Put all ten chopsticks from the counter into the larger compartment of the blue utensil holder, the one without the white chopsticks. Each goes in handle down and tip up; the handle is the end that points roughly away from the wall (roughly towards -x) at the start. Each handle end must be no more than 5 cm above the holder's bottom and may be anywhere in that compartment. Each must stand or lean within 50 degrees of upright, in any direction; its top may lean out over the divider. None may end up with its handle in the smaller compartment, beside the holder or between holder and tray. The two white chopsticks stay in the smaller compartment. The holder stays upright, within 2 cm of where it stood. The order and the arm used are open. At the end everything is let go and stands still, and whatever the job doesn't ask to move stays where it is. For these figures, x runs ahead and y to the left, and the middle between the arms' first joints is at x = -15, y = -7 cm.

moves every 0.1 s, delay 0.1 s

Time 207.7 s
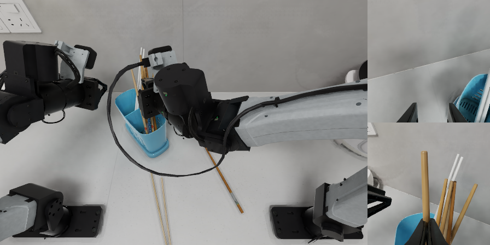C556 R478589340442524578581517556004 L447600346521560577596500474028

R498512500
R498508500
R499502500
hold
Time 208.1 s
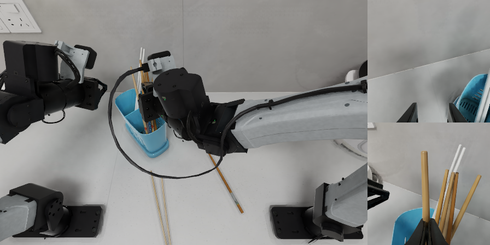C556 R477592340441525577581517556004 L447600346521560577596500474028

hold
hold
R500499499500501501515
R501499499500501501515
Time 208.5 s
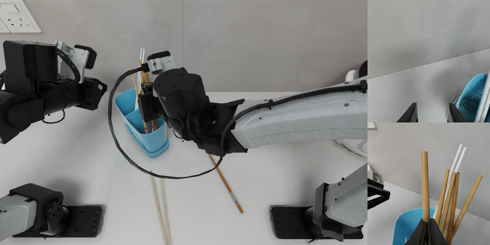C556 R477592339441525577581517556007 L447600346521560577596500474028

R511501491498502499510
R522503482497504497500
R529507464492505494500
R532507451487506493500
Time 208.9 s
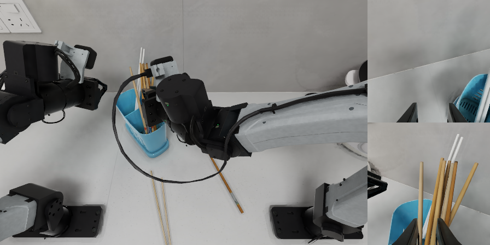C556 R480594336442529576581516556018 L447600346521560577596500474028

R525519443480505491500
R521537440474504487500
R518553443468504482500
R515555445465505480500
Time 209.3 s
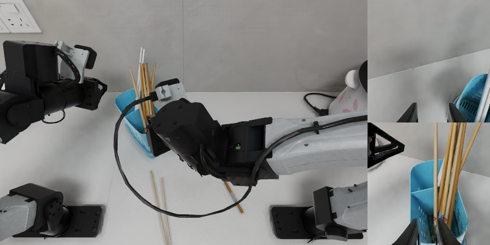C556 R484599317443546569582521554018 L447600346521560577596500474028

R511552451464507477500
R511555451464508473500
R511556453464510470500
R512556454464511468500
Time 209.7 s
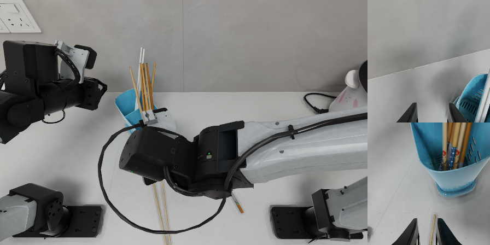C556 R482613302457575550588520544018 L447600346521560577596500474028

R508556459467511471500
R505557463470509474500
R509552475480506480500
R512544486489503486500
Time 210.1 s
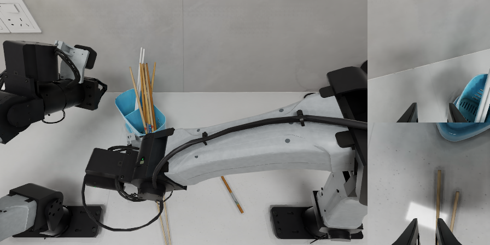C556 R479632292482595526594509532018 L447600346521560577596500474028

R513524494495502491500
R510510497498501494500
R509504498499501495500
R509503499499501495500
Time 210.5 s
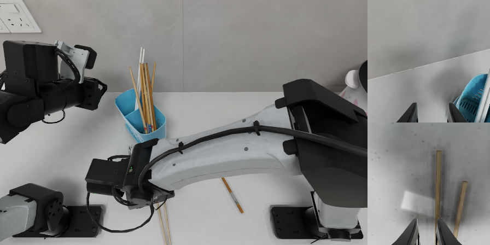C556 R480639289488597520595506530018 L447600346521560577596500474028

R510503500500501495500
R510503500500501495500
R509503500500501496500
R507502500500501496500
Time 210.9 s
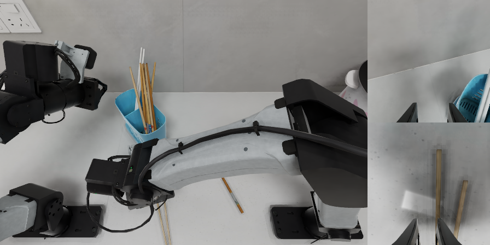C556 R480640289489597519595505530018 L447600346521560577596500474028

R505501500
R503500500
hold
R498497501
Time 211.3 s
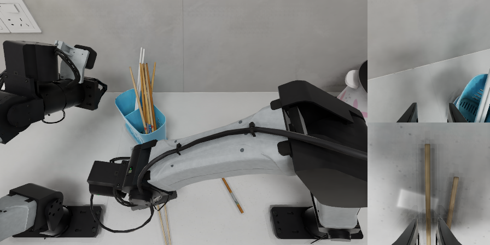C556 R483641289493598519596501529018 L447600346521560577596500474028

R497497501
R497497501
R497497501
R498498501
hold
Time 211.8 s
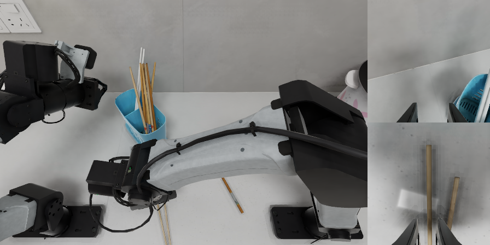C556 R482640289492598519596502529018 L447600346521560577596500474028

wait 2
R501504500500500499500
R502509499500500498500
R502512500
R502514500500500497500
R501514500500500497500
R500513500500500497500
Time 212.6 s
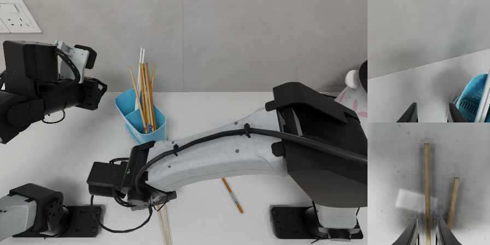C556 R483642289494598519596500529018 L447600346521560577596500474028

R499509500
R498505501
R499504500
R499504500
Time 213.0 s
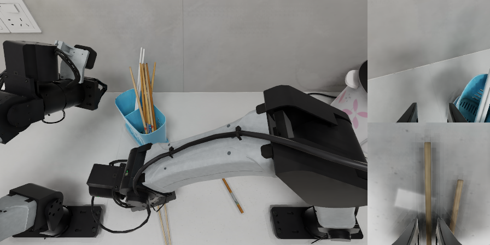C556 R482644289495598519596499529018 L447600346521560577596500474028

R500504500
R500504500
R500504500
R500504500
R501504500
R502504500
R502504500
R502504500
R502504500
R503503500500500499495
R503501500500500499495
